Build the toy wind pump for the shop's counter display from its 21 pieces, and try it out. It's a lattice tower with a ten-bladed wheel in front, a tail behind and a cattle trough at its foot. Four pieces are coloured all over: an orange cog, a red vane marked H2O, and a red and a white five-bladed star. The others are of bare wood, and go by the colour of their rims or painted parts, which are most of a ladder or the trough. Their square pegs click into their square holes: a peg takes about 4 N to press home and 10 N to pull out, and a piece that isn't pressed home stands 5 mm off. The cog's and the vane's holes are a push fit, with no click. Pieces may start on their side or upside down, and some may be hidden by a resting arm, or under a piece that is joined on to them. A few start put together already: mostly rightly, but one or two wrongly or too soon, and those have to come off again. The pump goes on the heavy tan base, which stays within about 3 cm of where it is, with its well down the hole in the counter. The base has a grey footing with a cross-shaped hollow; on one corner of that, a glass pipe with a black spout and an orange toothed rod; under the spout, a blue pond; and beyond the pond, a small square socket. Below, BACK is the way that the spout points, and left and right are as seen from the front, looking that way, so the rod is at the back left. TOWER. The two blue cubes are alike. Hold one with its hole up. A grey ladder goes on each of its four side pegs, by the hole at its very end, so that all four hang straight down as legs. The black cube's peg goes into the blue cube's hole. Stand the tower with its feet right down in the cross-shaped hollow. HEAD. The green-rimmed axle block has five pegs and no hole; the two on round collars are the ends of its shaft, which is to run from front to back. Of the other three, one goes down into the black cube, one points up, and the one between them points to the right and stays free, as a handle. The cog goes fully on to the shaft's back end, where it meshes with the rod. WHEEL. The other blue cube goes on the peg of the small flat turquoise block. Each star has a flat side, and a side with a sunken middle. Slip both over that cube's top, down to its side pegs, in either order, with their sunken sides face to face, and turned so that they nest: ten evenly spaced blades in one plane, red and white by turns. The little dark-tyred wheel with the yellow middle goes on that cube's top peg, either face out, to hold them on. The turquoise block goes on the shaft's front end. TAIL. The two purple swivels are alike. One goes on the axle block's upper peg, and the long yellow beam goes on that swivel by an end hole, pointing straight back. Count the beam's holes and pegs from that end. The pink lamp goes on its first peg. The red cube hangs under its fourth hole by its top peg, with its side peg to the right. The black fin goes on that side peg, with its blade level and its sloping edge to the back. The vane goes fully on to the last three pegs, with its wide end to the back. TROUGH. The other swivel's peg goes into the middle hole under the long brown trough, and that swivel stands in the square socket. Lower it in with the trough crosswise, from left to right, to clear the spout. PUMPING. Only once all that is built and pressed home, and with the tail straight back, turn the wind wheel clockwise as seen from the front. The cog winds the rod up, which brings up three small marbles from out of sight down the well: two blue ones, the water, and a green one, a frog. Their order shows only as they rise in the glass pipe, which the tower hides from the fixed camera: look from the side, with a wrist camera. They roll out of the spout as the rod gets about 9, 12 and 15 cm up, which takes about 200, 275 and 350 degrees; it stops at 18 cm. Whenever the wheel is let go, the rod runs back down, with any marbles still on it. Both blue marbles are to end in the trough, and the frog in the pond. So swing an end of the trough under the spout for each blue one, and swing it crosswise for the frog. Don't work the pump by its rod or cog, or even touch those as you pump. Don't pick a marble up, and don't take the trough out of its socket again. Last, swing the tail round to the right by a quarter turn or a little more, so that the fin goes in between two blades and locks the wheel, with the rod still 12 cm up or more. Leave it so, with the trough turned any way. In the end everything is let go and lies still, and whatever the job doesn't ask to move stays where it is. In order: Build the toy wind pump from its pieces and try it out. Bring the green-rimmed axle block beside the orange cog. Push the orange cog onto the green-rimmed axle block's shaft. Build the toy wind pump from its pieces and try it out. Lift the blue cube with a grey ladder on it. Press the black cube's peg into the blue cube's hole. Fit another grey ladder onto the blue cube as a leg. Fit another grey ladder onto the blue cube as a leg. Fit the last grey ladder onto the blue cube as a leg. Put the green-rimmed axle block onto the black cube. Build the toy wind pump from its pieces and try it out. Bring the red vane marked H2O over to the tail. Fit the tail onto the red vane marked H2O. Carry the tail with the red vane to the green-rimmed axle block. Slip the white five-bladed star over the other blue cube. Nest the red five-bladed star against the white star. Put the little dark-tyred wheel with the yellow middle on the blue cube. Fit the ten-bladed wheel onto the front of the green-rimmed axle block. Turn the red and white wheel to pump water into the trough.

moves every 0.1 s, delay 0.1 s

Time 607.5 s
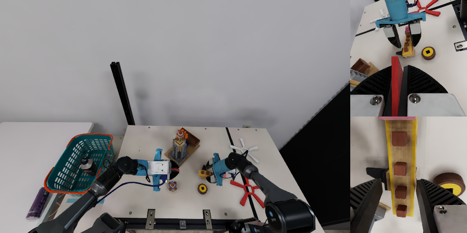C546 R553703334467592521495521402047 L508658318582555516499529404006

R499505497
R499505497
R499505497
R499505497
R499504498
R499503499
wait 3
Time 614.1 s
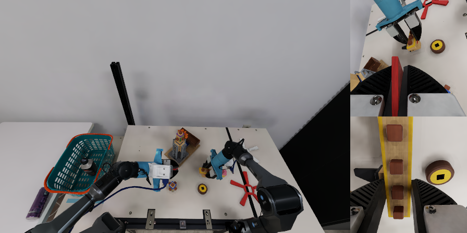C546 R551697334466594502501502400031 L507657321577556530499549413006

R504488500 L492497532523489502496
R504491500 L494496532524489500496
R503491501 L500492527525491497496
R503491501 L506487521525494493496
R499486502505499502490 L516483508524501490496
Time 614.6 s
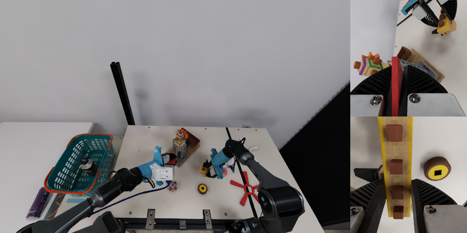C546 R551696334467594501501502400031 L506657332571542556510573433006

R495480504509498505490 L523482496523506488496
R490474505514495508490 L529484483519512488496
R485470506517494512490 L531486474516515489496
R488477505514495509490 L525491477511513492496
R488477506514496509490 L523492473508514493496
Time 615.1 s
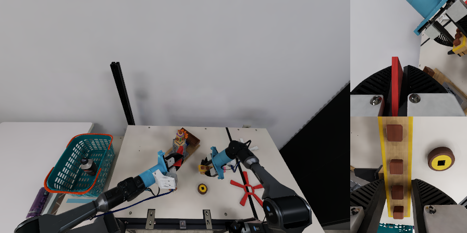C546 R547689334457590512507516402031 L516651327583516553515586451006

R488476506515495509490 L523492468507516493496
R489477505514496509490 L522494469506515494496
R487474506517495510490 L521494464506516494496
R484471507519494511490 L521494461506517493496
R483468508522493512490 L516497468504514495496
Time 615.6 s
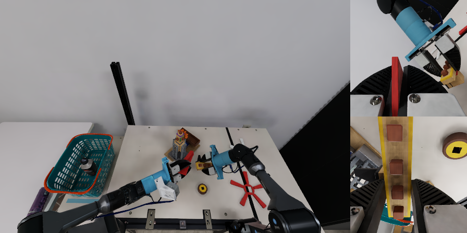C546 R542683336446580524511536407031 L522647316592504538514588455006

R482467509523493512490 L511499477503510497496
R484467509524493511490 L506502487501506499496
R485467509525494510490 L504503492500504499496
R487467509526495510490 L503504494500503500496
R488467508526495509490 L503504495
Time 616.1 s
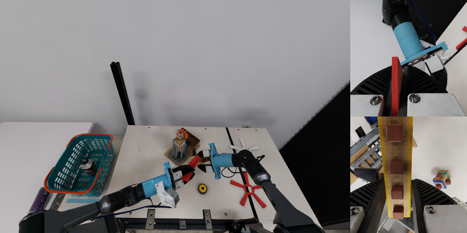C546 R535673339432562539514563424031 L524646311595501531514589456006

R490468507526496508490 L502504496
R492470506525496506490 L502504496
R495476505520498505490 L502504496
R497478503517498503490 L502504496
R498479502516499503490 L502504496
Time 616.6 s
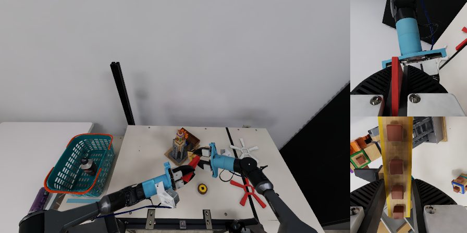C546 R531666341425544550512582445031 L524646311595501531514589456006

R499480501515499502490 L502504496
R499480500515499502490 L502504496
R498481499514499502490 L502504496
R498481498514499502490 L502504496
R499483499512499502490 L502504496
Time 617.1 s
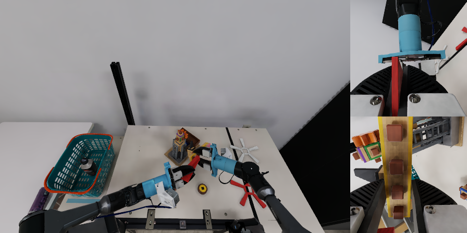C546 R531662341424535555512590459031 L524646311595501531514589456006

R499486499509499501490 L502504496
R499488499506499501490 L502504496
R500489498504499501490 L502502497
R500490498503500501490 L501501498
R499490498503499501490
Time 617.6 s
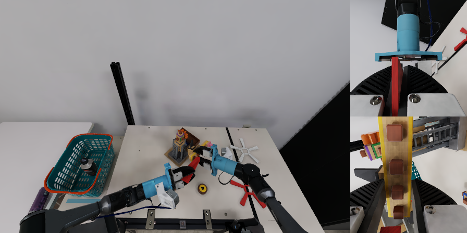C546 R531661342424532557512592464031 L524647310595501530513589456006

R499490498503499501490
R499490498503500501490
R499490498503499501490
R500490498503500501490
R500490498503500501490
R499491498503499501490
R499491499
R499491498
R499491498
R499491498
R499491498
R499491498
R499491498
R499491498
R499491498
R499492498
R499493499
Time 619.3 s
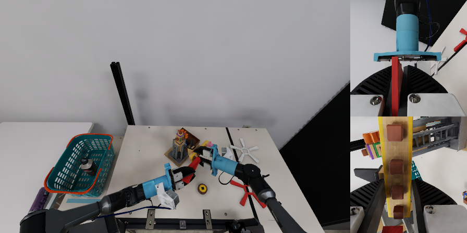C546 R531660341424531557512593465031 L524647310596501529513589456006

R499494500
R500495500
R500495500
R500496500
R500496500
R500496500 L503500503
R500496500 L506501506
R500496500 L509501510
R500496500 L511498513
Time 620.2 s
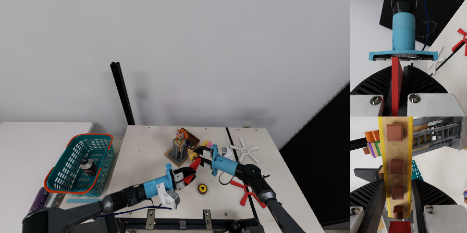C546 R531660341424531557512593466031 L526650310596503528511588455006

R499496501 L512495517
R499497501 L513495520
R499498500 L513496521
R495498495 L513497522
R490498490499495502490 L510496518
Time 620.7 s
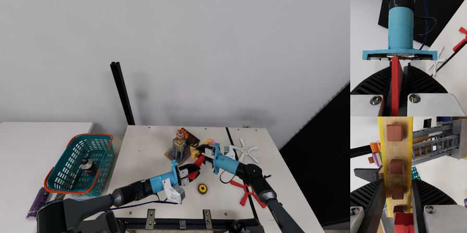C546 R535660345429531563512594467031 L532651316596502528511589455006

R485497486498493503490 L509497517
R481497482498491503490 L508497517
R479497480497490504490 L508497517
R476496477497488505490 L508497517
R473496474497487505490 L506497515
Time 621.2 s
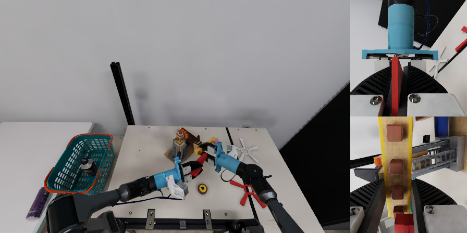C546 R539660349435532568512594468031 L534652319596502527511589455006

R471495473496485505490 L505497515
R470495472496485506490 L505497516
R469495471496484506490 L505498517
R468497469496484506490 L504499516
R466497468495483506490 L502499515
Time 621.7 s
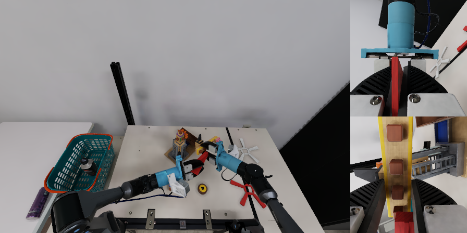C546 R541660350437532570512594469031 L536652320596501526511589456006

R465497467495483506490 L501499514500497501496
R464497467495483507490 L501499514500497501496
R464497467495482507490 L501499514500497501496
R464497467495482506490 L501499514500497501496
R464497467495482506490 L501499514500496501496
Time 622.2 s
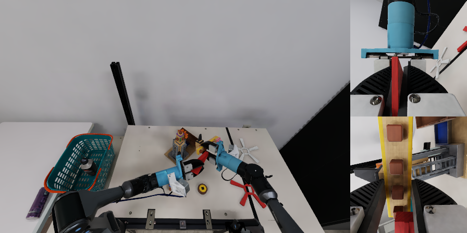C546 R541660350437532571512594469031 L536652320597501526511589456006

R464497467495482507490 L502499514500496501496
R464497467495482506490 L502499513500496501496
R464497467495482506490 L501499514500496501496
R464497467495482507490 L497497507500496501496
R464497466495482507490 L493495500499497501496
R464498466495482506490 L487494493499496501496
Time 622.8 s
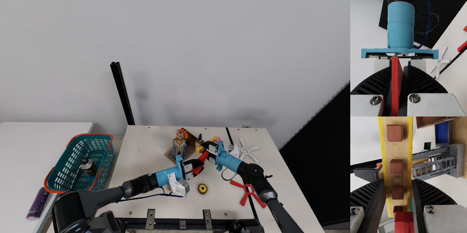C546 R540659350436531570512594469031 L535651320596501526511589456006

R467498468495484506490 L484493489499496501496
R472499473495486505490 L488494492500497501496
R479499478496489504490 L489493492
R483500483497492503490 L489493492
R486500485498493502490 L489493492
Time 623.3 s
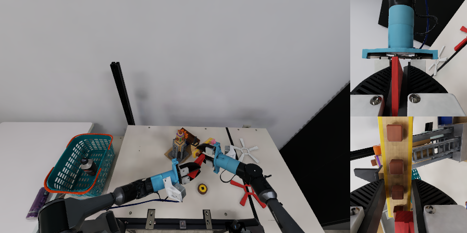C546 R534659344427530562511594467031 L530650315596503528511589455006

R490501489498495502490 L490493493
R493501492498497501490 L493494495
R495502495 L493494495
R497503497 L492495496
R498503498 L491495495
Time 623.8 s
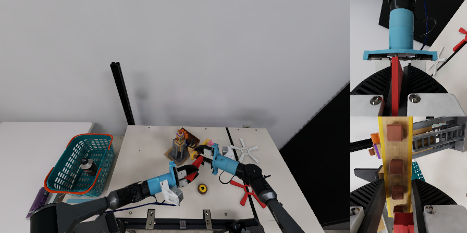C546 R531658342424530558511594467031 L528649312596502528511589455006

R499503498 L491496495
R499503498 L493496497
R499503499 L495497500
R499503499 L496497501
R499503499 L496497501
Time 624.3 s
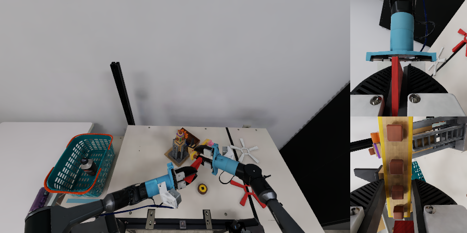C546 R531658342424529558511594467031 L527648311596502528511589455006

R499503499 L496497502
R499503499 L496497502
R499503499 L496498502
R500503499 L496498502
R500503499 L496497502
R500503500 L496497502
R500503500 L496497502
R501502500 L496497502
R501503500 L496497502
R501503500 L496497502
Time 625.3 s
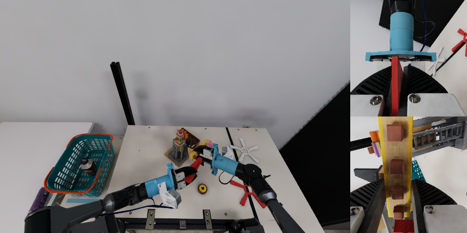C546 R530658342424530558511594467031 L526648310596502528511589455006

R501502500 L497497502
R501503500 L498499502
R501503500 L499499502
R501502500
R501503500
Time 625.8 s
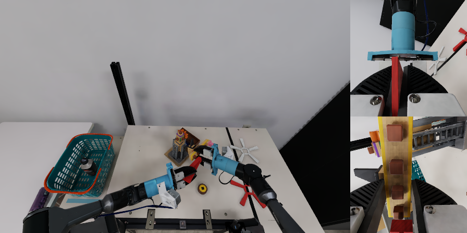C546 R531658341424530558511594466031 L526648311596502529511589456006

R501503500
R501502500
R501502500
R501502500
R501502500
R501502500
R501502501
R501502501
L500499501
L500498502
L501497504500500499496
L503497505
L505498506
L507499506
L507500505
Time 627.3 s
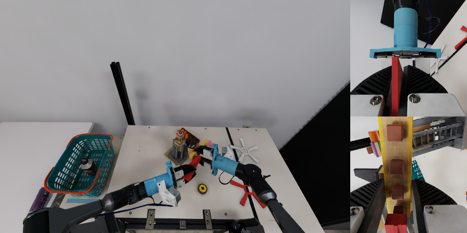C546 R531658341424530558511593466031 L526648313595502530512589456006

L508500505
L509501506
L508501505
L506500503
L505499501
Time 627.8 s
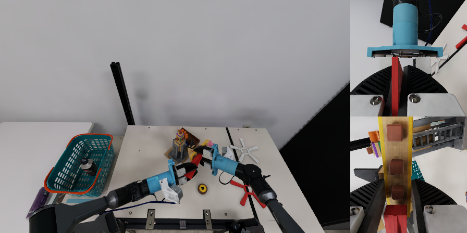C546 R531658341424530558512593466031 L528648315595502530512589456006

L504499500
L504499500
L504499500
L504500500
L504500500
L504500500
L504500500
L503499500
L503499500
L503499500
L503500500
